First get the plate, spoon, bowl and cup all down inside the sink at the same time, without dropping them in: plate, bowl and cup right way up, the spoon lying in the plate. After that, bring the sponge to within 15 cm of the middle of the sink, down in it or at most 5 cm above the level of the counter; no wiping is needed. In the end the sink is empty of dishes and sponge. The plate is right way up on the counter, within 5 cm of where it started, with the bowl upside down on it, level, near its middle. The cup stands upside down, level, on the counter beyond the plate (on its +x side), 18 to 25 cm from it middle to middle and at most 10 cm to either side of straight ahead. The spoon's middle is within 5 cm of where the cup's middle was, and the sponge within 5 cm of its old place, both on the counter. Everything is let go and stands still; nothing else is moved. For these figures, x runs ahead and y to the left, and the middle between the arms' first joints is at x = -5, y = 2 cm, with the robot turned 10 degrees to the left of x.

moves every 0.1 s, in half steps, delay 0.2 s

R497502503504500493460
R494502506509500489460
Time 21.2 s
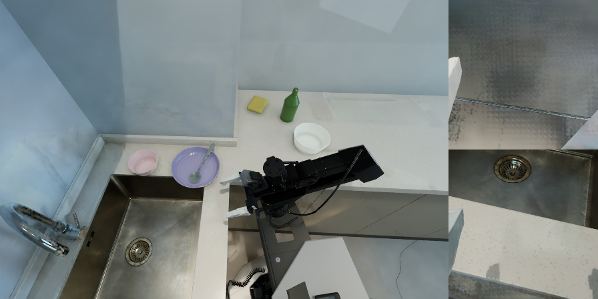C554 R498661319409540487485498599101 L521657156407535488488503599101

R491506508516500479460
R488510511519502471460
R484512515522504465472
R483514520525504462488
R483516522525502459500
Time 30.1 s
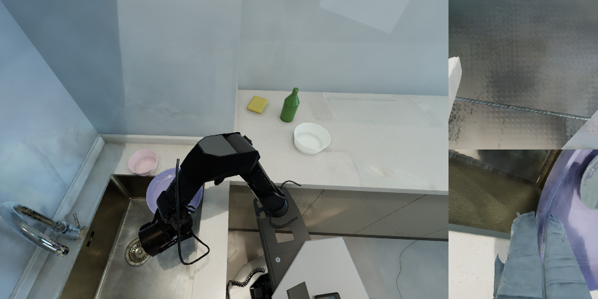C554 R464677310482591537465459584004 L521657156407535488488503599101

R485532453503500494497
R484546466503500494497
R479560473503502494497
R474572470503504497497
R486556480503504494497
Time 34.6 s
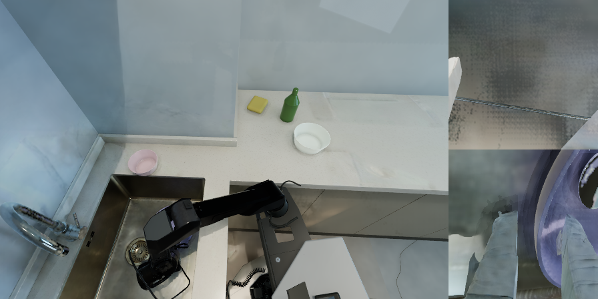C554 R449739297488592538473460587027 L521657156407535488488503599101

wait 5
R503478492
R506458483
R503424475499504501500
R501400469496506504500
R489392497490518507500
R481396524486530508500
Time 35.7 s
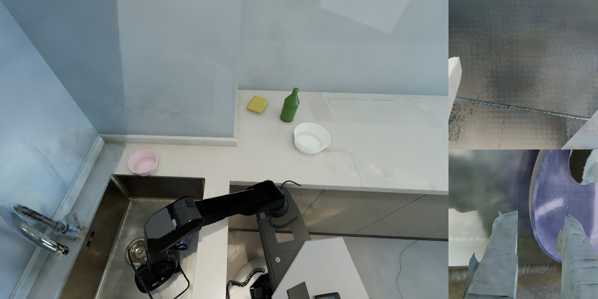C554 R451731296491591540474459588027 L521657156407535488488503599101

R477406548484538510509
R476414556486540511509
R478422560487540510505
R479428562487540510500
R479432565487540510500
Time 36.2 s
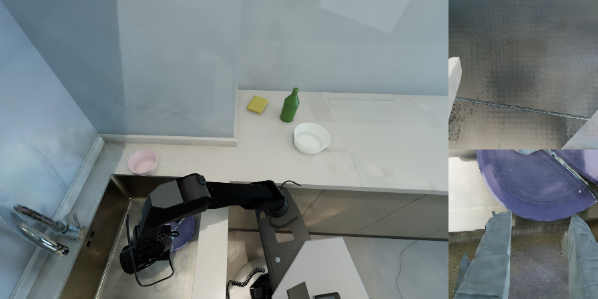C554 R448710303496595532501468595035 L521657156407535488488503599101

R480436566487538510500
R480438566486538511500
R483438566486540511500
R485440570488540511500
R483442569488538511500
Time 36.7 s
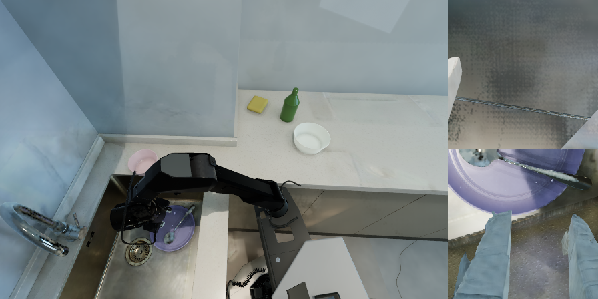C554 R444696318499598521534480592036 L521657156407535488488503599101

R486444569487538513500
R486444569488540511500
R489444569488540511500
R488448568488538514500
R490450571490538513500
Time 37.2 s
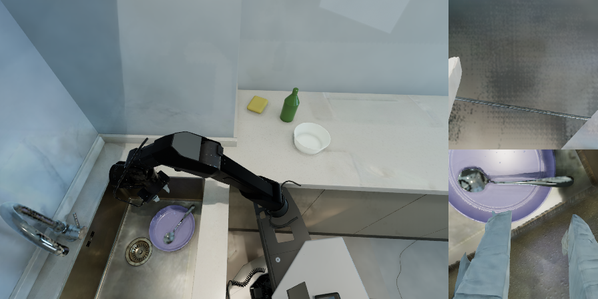C554 R442684333497599512561492579036 L521657156407535488488503599101

R492450569488538511500
R490454568487538513500
R492462569488538511500
R493468571488538511500
R492472569488538514500
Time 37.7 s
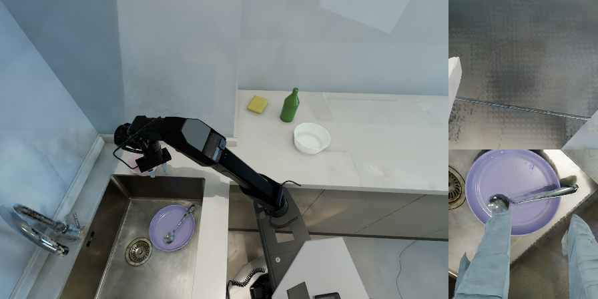C554 R438670350487599502584509553036 L521657156407535488488503599101

R492478569488538511500
R492482561490534510500
R492492544493522507500
R492512532494516503500
R488520525493514501500
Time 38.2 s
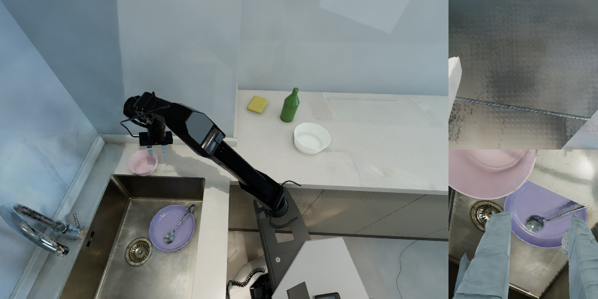C554 R436663365477597499594523524036 L521657156407535488488503599101

R488522522493512501500
R490520521494510503500
R491520511496506501500
R493520504
R494520500
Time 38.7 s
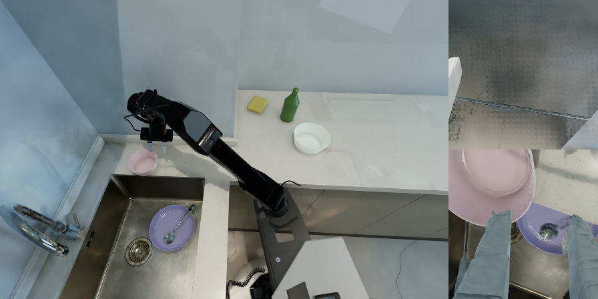C554 R434666370474597497596526514036 L521657156407535488488503599101

R497520500
R496520499
R497514497
R497508497
R497504497
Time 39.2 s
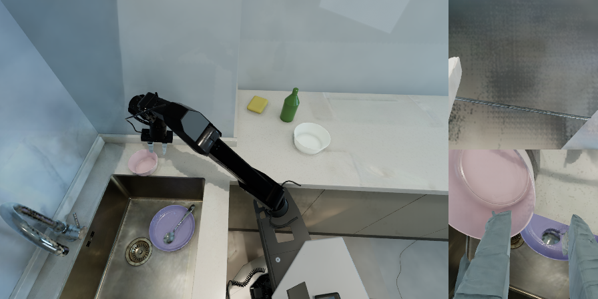C554 R433669371474597497596526513036 L521657156407535488488503599101

R497504497
R499504496
R499502496
R497502497
hold
R499502499
R500504497
R500504497
R500502497
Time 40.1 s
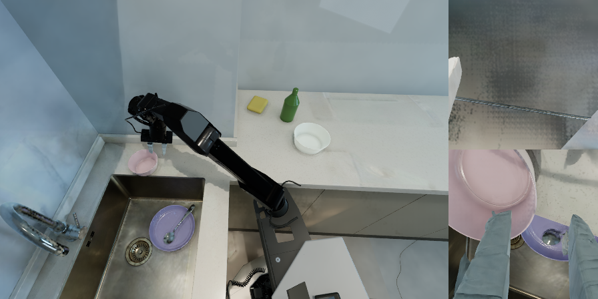C554 R433670371474597497596526513036 L521657156407535488488503599101

hold
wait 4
R493516493
R490534487
R489552486
R489558488
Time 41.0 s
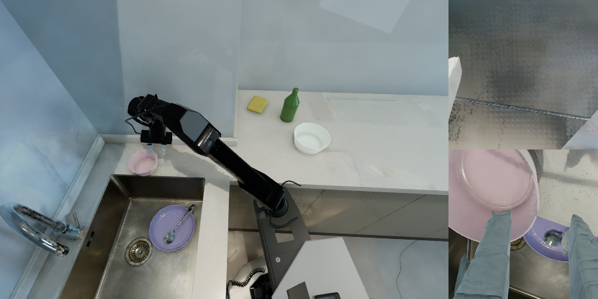C554 R432672370473596497596527512036 L521657156407535488488503599101

R494536494
R497528497
R494528500
R497522500500502500464
R501514499499502499464
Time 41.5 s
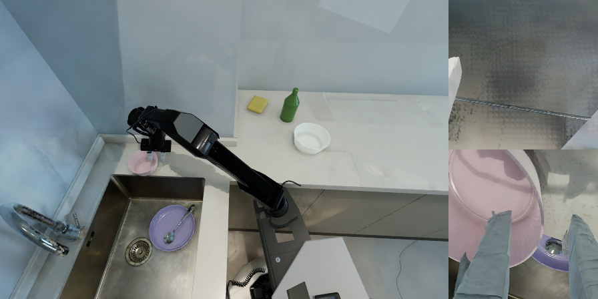C554 R429681369473596497595527513036 L521657156407535488488503599101

R503504500500500500479
hold
hold
hold
R504482501
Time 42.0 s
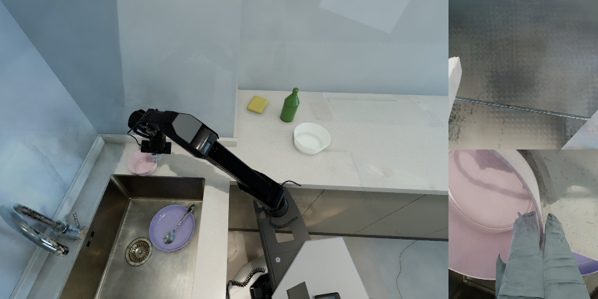C554 R429683369473596497595527512003 L521657156407535488488503599101

R507462502
R503452503
R501452504
R500470503
R499486501
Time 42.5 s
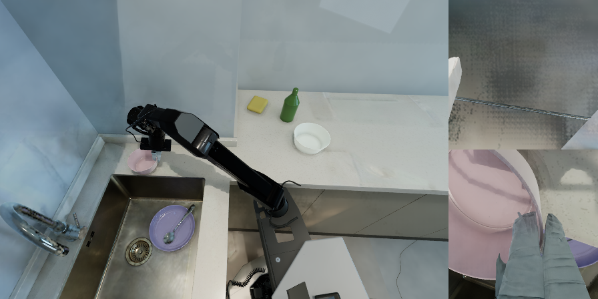C554 R430678368475597496596526512003 L521657156407535488488503599101

R499494501
R499496501
R499496501
hold
hold
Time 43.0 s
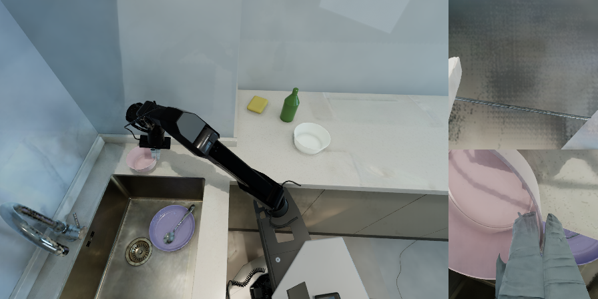C554 R430675369474596497596526512003 L521657156407535488488503599101

R502484487500496500498
R505470473499492499498
R504480449499484499498
R503496431500478500498
R508508425500478497498
R511510425501478499498
R510512427501478501498
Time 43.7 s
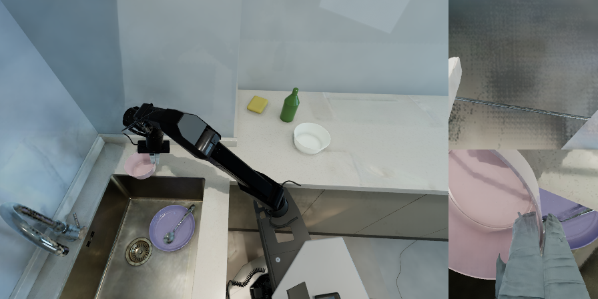C554 R432674359477597493595524522003 L521657156407535488488503599101

R514516422500478500498
R509508446500484500498
R509510446499484501498
R510518441500482503498
R518524427500478500498
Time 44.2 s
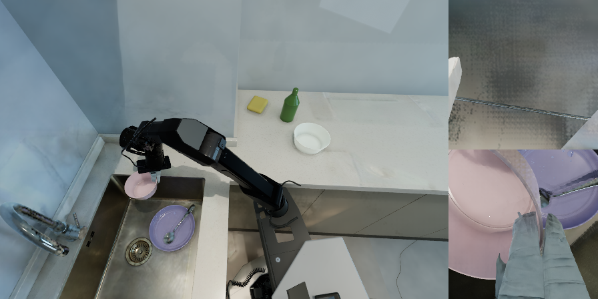C554 R434678344479597489590523537003 L521657156407535488488503599101

R512514446500484500498
R511514448501486501498
R512520444501482501498
R518526427497478500498
R512518449499486501498
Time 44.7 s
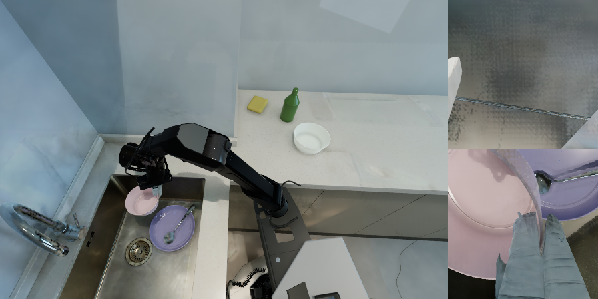C554 R437683331481597487584523549003 L521657156407535488488503599101

R514518451501486501498
R515522441501482501498
R520528425499480501498
R515520449500486500498
R516520451500486500498
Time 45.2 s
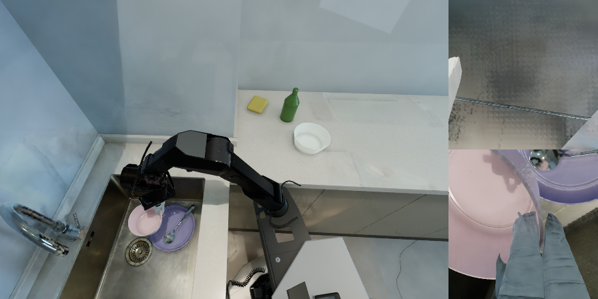C554 R441689317482597484576524561003 L521657156407535488488503599101

R515524444499484501498
R522532428499480499498
R516524451500486500498
R516526451500486500498
R519532445500484500498
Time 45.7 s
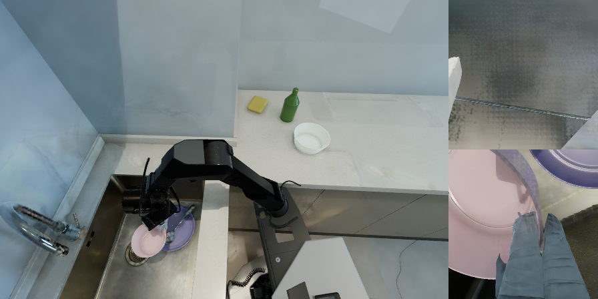C554 R445695303484597481567525570003 L521657156407535488488503599101

R524536430499480499498
R521530452500486497498
R518532455499488499498
R519538448500486500498
R524544435500482500498
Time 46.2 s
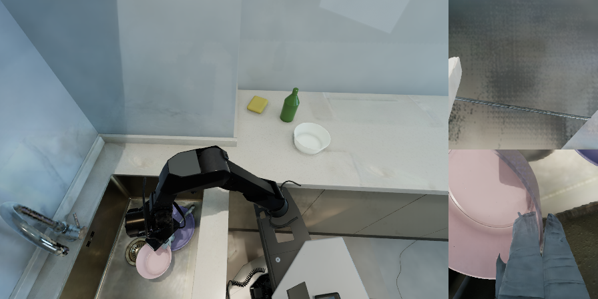C554 R449701291486597479557525578003 L521657156407535488488503599101

R522534454500486497498
R521538458500488497498
R519544454501486501498
R525552442500484500498
R525542459500488497498
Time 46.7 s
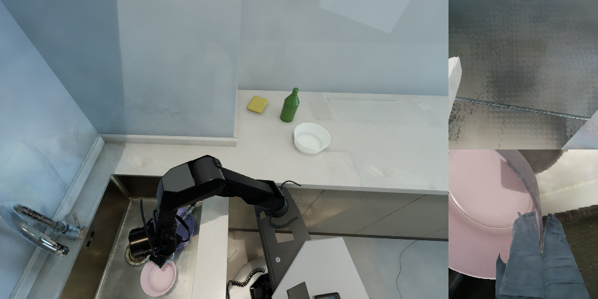C554 R452709280487596477548527584003 L521657156407535488488503599101

R520550469501490499498
R516560471503490500498
R518564469501490499498
R519550479501494496498
R512544489
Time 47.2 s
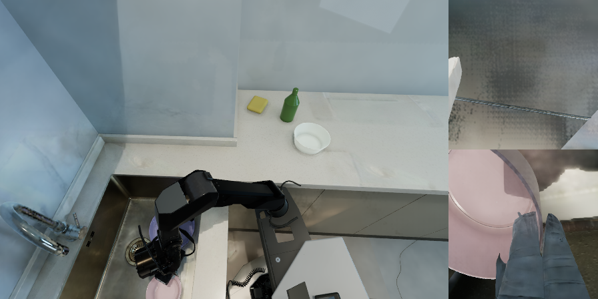C554 R455720270488596475540528588003 L521657156407535488488503599101

R504540493
R504538496501498501498
R507534499
R507526499
R504522499
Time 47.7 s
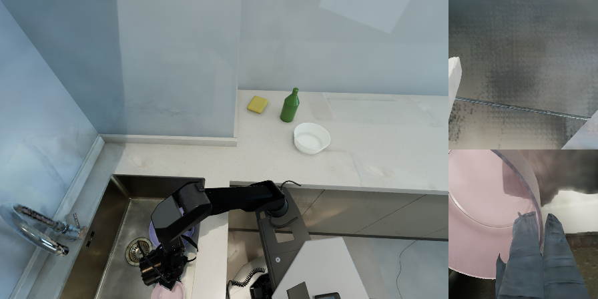C554 R456729268489596475538527588003 L521657156407535488488503599101

R501520499
R501518499
R503518500
R500518500
R500512500
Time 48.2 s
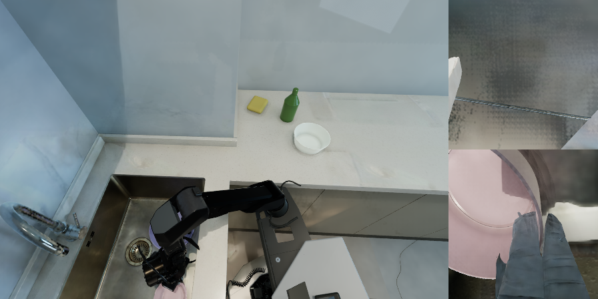C554 R457733268490596475538527589003 L521657156407535488488503599101

R501506499
hold
hold
hold
R497500500500500500534
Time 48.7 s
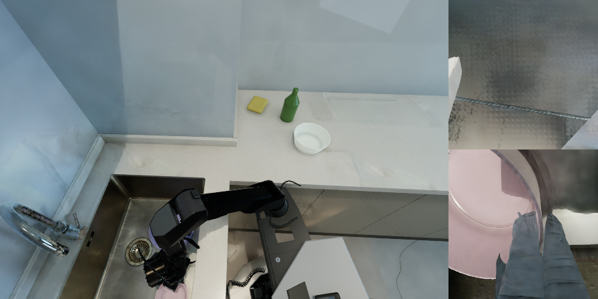C554 R458735268490597476537526589003 L521657156407535488488503599101

R497500500500500500534
R500500500500500500524
R503500500500500500506
hold
hold
hold
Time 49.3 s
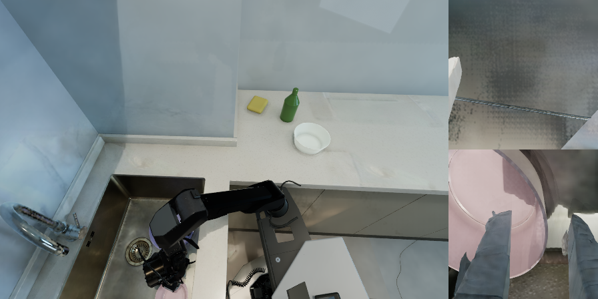C554 R457735267490596475537527589035 L521657156407535488488503599101

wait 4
R503478506
R504456513
R500422525499504499500
R494400537499510499500
R482388559497522497500
R478388572496532496500
R479398582497540494500
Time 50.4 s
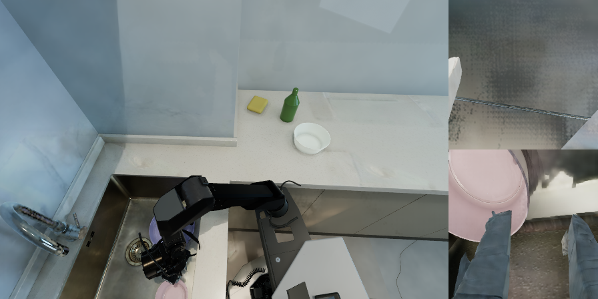C554 R459722273493597477542524587036 L521657156407535488488503599101

R483406577497542494500
R493414573497540497500
R500418572497540497500
R513424571499542496500
R520432570501542496500
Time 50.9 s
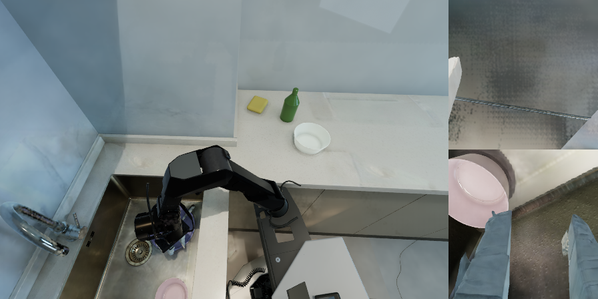C554 R458702292493597478570521568036 L521657156407535488488503599101

R527438568501540496500
R531442567501540496500
R536448566501540496500
R539454560500538497500
R528466543501526499500
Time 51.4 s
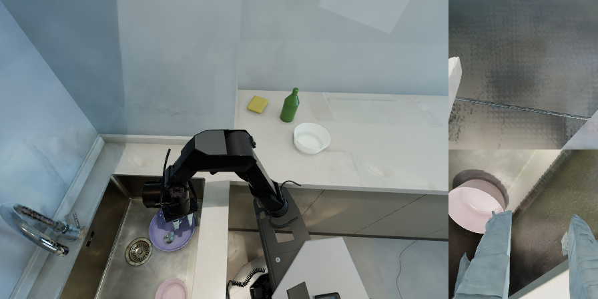C554 R464688308492598481591515539036 L521657156407535488488503599101

R529470542501526499500
R537470547500532497500
R535476542501528496500
R533476540503528497500
R542476546503532497500
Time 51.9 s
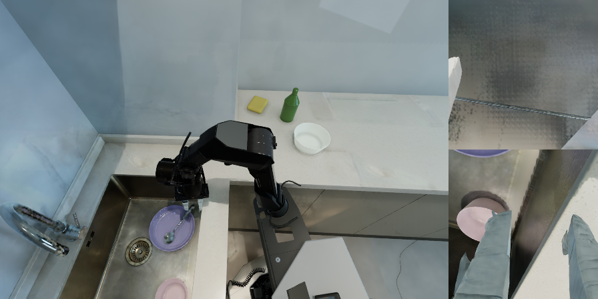C554 R473681320492598484598511515036 L521657156407535488488503599101

R536482537503526497500
R536482537503528497500
R545480543503534497500
R538484536503528497500
R539486535506528497500
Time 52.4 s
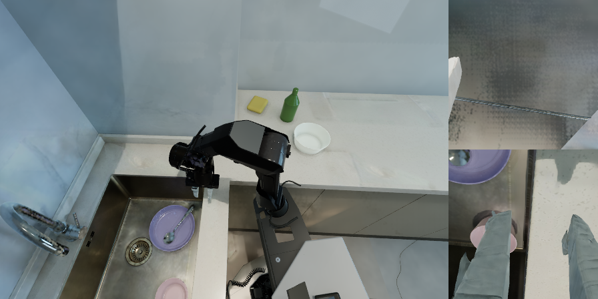C554 R482677329492599487599507491036 L521657156407535488488503599101

R549486542506532494500
R540488530504526496500
R539488532506528497500
R550486538506534497500
R538490528503528497500
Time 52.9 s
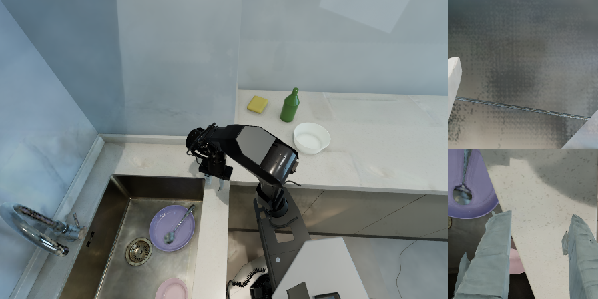C554 R492674338493600493595505468036 L521657156407535488488503599101

R538490528504530496500
R549490533504534496500
R560488542507542496500
R562488541507546496500
R562488538507546496500
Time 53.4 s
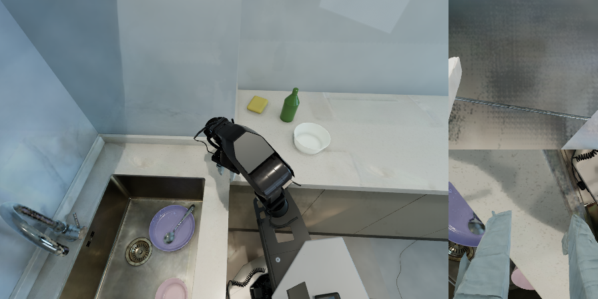C554 R503671346495600499584504445036 L521657156407535488488503599101

R564488538507546496500
R566488537506544497500
R569488537506544497500
R545492523503530497500
R545492521501530499500
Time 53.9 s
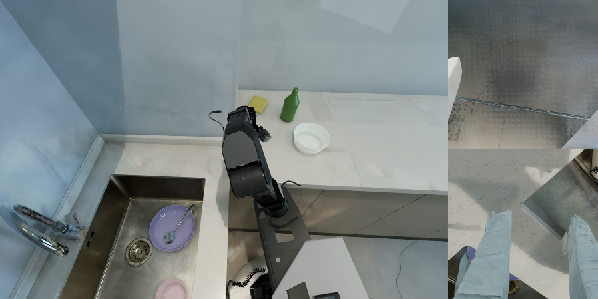C554 R517668355498600507560507420036 L521657156407535488488503599101

R558488525504534499500
R548492521504528499500
R548492521503528500500
R559488524504532501500
R551490521503528500500
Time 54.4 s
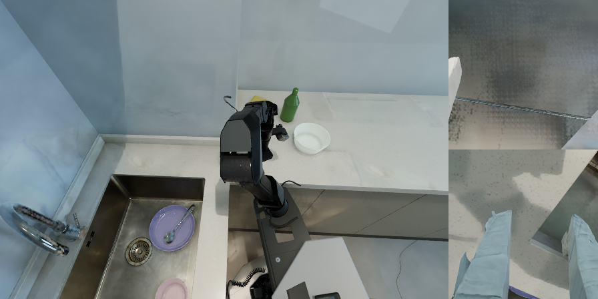C554 R529666360502599511538509408036 L521657156407535488488503599101

R553492521503528500500
R563490525504532501500
R555492522504528501500
R556494521504528501500
R563492522504532501500
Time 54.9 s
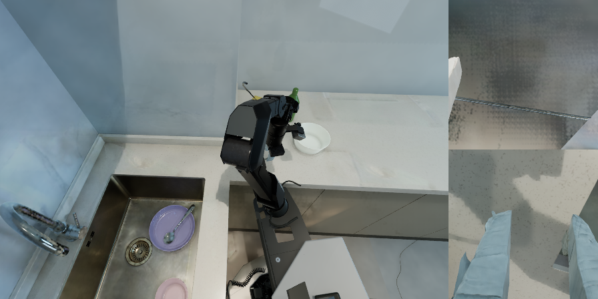C554 R542664365504599514515513402036 L521657156407535488488503599101

R558492519504528501500
R559496521504528501500
R567496524504532501500
R559496521504526501500
R560498519506526503500
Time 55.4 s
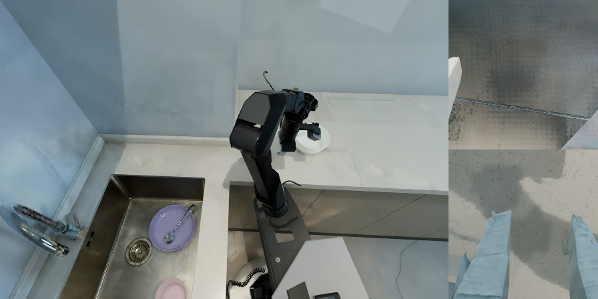C554 R555662370508598517491518402036 L521657156407535488488503599101

R568496521506532503500
R559498518504526501500
R559504518504526501500
R563506519506530503500
R559506518506524503500
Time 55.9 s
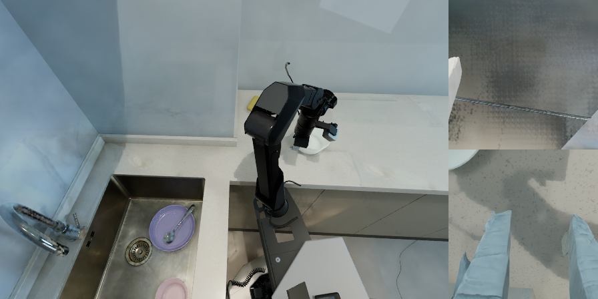C554 R569661375511597520469523408036 L521657156407535488488503599101

R546516514503518503500
R538520513501516501500
R534520512501512501500
R527518510501510501500
R521514507501508501500
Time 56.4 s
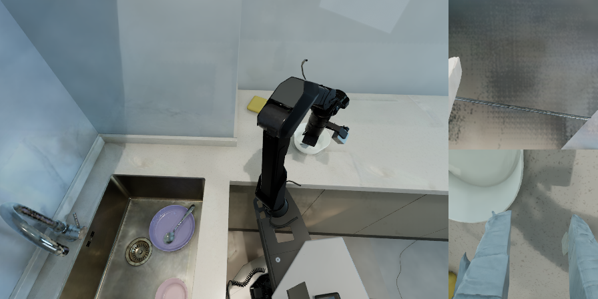C554 R580663379514596522453526416036 L521657156407535488488503599101

R513514504
R508514503
R507516502500504500500
R506516503
R506516503
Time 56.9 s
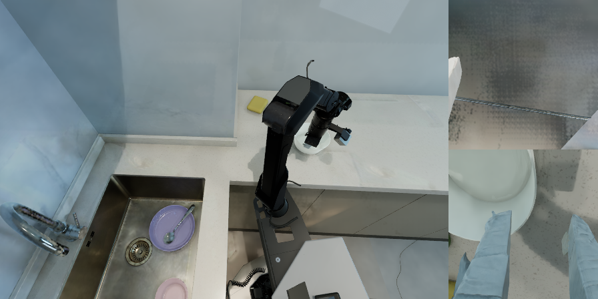C554 R584666381515596523449528418036 L521657156407535488488503599101

R506512503
R501508501
R500504500
hold
hold
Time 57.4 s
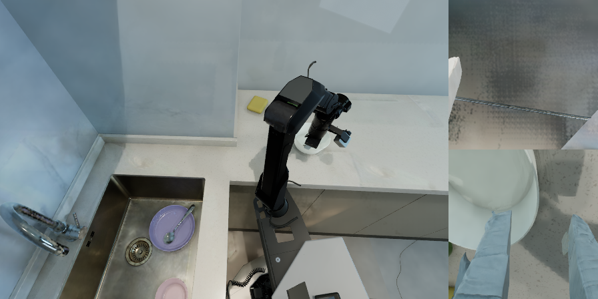C554 R585668382515596523448528419036 L521657156407535488488503599101

R499520504
R497536511
R498552513
R501560513
R500542506
R500532503
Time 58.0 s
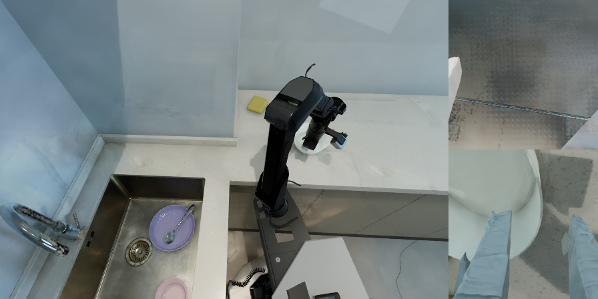C554 R585673384516596524448529419036 L521657156407535488488503599101

R504528507
R501520504500500503464
R499512499500500503464
R500502500500500500479
hold
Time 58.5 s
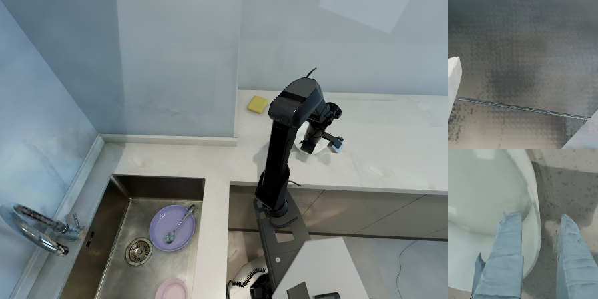C554 R586681385515596523448528419013 L521657156407535488488503599101

hold
hold
R497480497
R496460496
R497452497
R506448503
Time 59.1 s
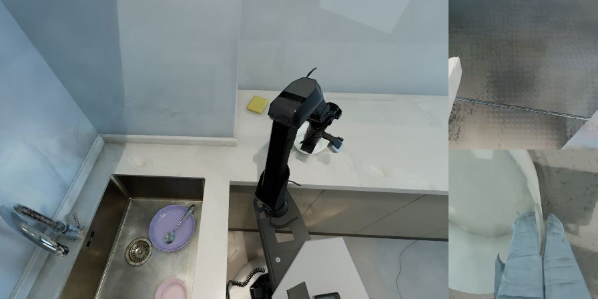C554 R585680384514597522448526419004 L521657156407535488488503599101

R506466503
R506482503
R503492503
R503494503
R503492503
